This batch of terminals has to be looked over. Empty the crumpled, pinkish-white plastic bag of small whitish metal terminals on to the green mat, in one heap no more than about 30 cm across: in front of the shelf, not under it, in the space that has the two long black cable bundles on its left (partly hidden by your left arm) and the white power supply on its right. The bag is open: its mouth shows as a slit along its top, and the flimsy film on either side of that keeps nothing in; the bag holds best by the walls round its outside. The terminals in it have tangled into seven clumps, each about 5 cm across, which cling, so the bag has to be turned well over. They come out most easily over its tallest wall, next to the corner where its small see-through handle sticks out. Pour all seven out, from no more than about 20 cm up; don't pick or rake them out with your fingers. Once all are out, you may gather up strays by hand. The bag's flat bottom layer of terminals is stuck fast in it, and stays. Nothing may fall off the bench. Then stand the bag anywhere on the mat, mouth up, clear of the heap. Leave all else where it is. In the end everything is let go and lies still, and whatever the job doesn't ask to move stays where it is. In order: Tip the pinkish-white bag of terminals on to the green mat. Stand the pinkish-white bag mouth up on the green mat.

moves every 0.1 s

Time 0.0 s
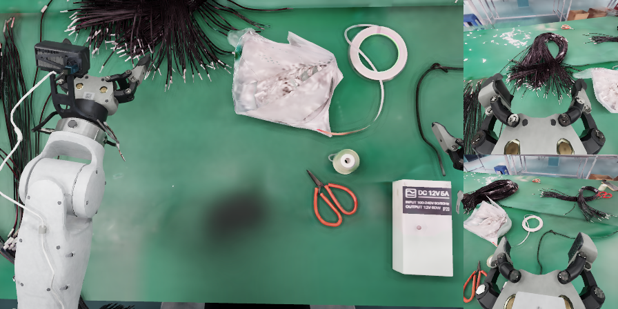C582 R584679289476526594597498525120e579672159 L440672318515526595599498485120e419668182

L506500498499507504460
L511500495498514508460
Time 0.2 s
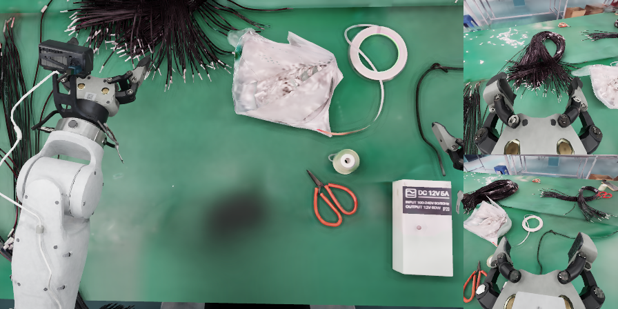C582 R584679289476526594597498525120e579672159 L442672318520528594598501478099e417667183

L512499495497516510460
L513499495497516511460
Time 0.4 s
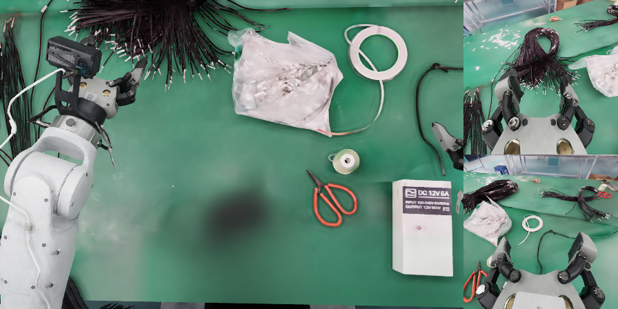C582 R584679289476526594597498525120e579672159 L444673316529532590594507467070e412666184

L514498495498516511461
L514499495498516510475
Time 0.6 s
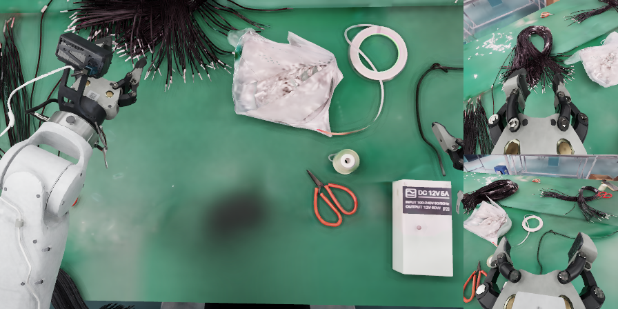C582 R584679289476526594597498525120e579672159 L448672315537536586589513456044e409664186

L514500495497516510491
L513500495497516511500
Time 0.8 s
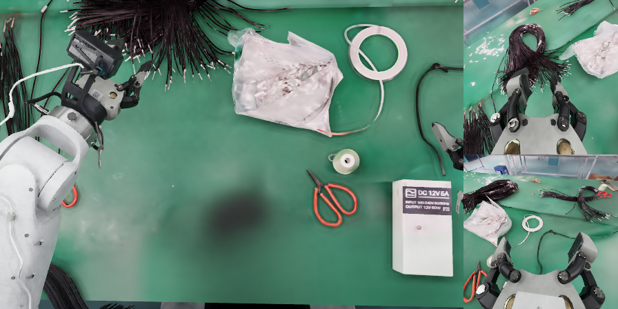C582 R584679289476526594597498525120e579672159 L450673314543540581584517448039e406662189

L514499495498516510500
L515500495498516510500
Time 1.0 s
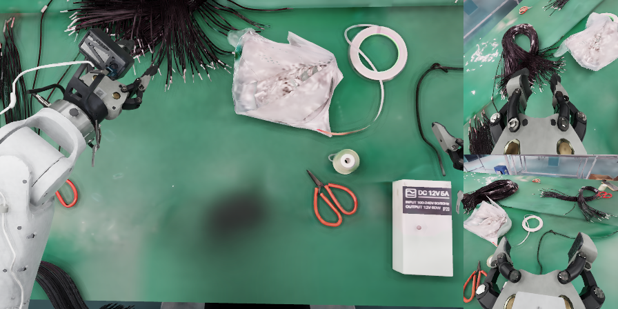C582 R584679289476526594597498525120e579672159 L453672313549545575575521438039e403660192

L515500495497516510500
L516500495497516510500
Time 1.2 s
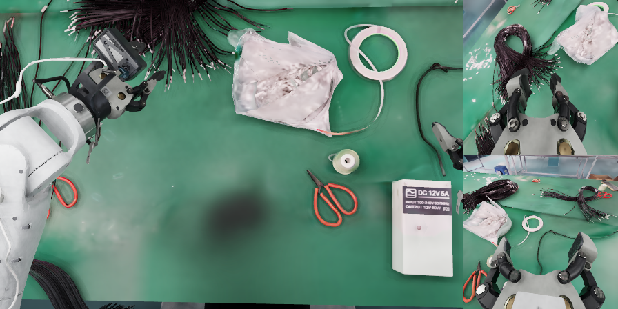C582 R584679289476526594597498525120e579672159 L458673312555551566563525427039e401657197

L516499494498515511500
L518500493498516511500
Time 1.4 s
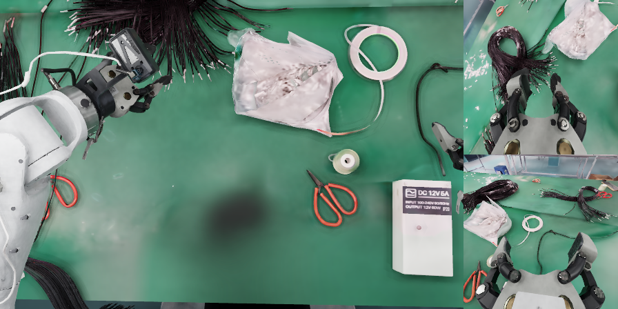C582 R584679289476526594597498525120e579672159 L461673310558557558552528420039e401655201

L520500493497516510500
L520500494497516510500e493479527
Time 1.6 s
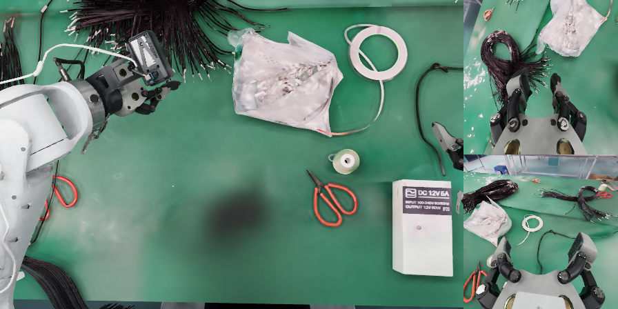C582 R584679289476526594597498525120e579672159 L464673309560561552544529415039e401653204

L523499492498516510500e493476528
L522501491498516511500
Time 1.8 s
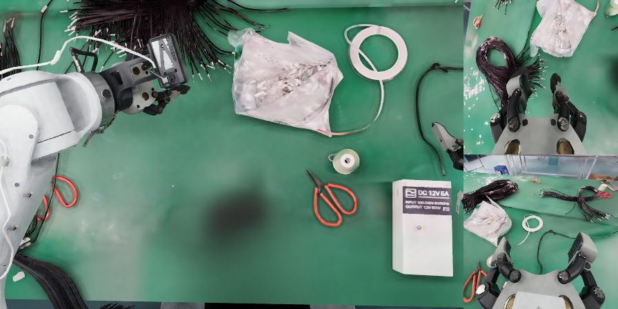C582 R584679289476526594597498525120e579672159 L469673307561566543531530410039e399648210

L528502489497516510500
L533501489498515509500e508482528
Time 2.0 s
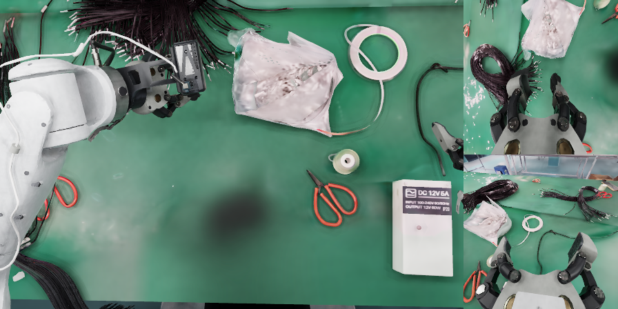C582 R584679289476526594597498525120e579672159 L477674304560573533516529406039e401645216

L526500492499510506500e501481522
L522506492499508506500
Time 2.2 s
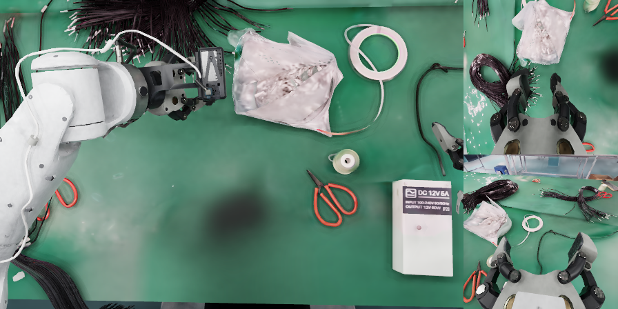C582 R584679289476526594597498525120e579672159 L481674302560575529509529405039e401642220

L525513490499508506500
L533515486498510506500
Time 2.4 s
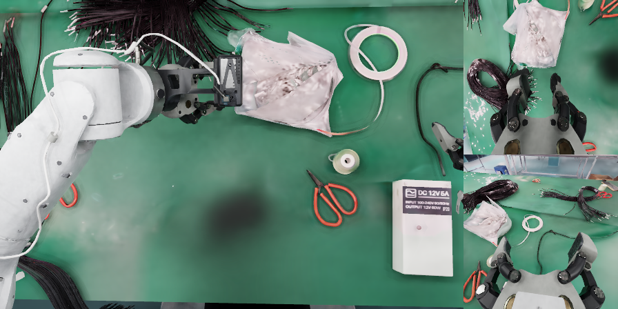C582 R584679289476526594597498525120e579672159 L487677300558578524501528404039e405641223

L521509491499507504500e504486515
L519511493499505502500e501484514
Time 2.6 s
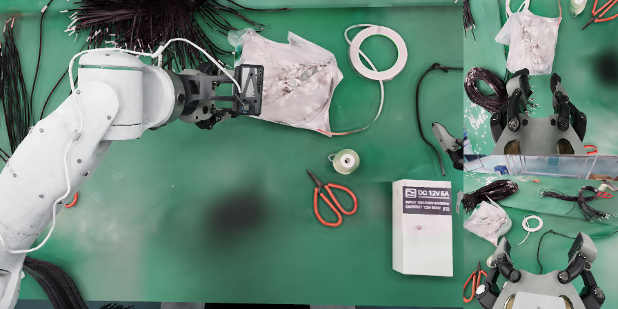C582 R584679289476526594597498525120e579672159 L493679298558579520496527404039e407640226

L518519494500504504500
L524524490499505504500
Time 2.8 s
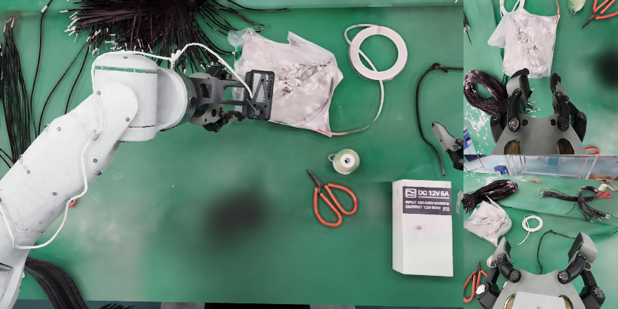C582 R584679289476526594597498525120e579672159 L495682297556581519494527404039e407638227

L519516491499504502500
L514513493499503502500e505491509
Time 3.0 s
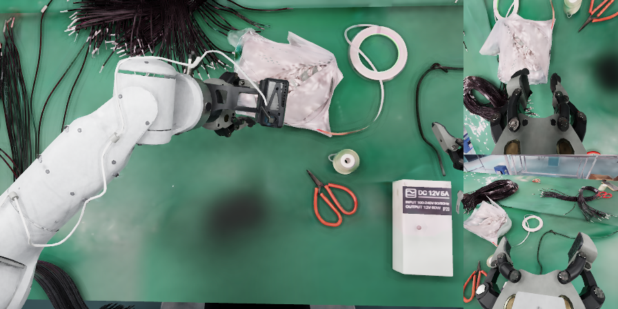C582 R584679289476526594597498525120e579672159 L499686295555582517490526404039e411640228

L513513495e503489510
L510513496
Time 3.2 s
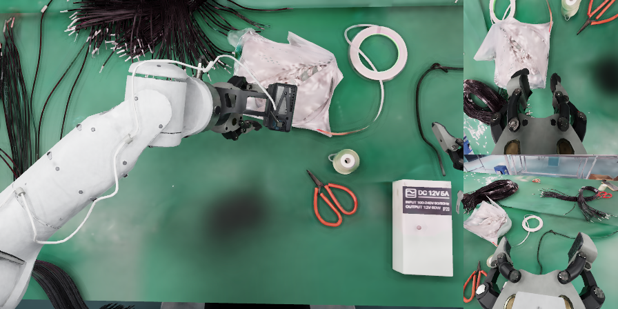C582 R584679289476526594597498525120e579672159 L503689294555582516489526404039e411637231

L509511497
L509508496
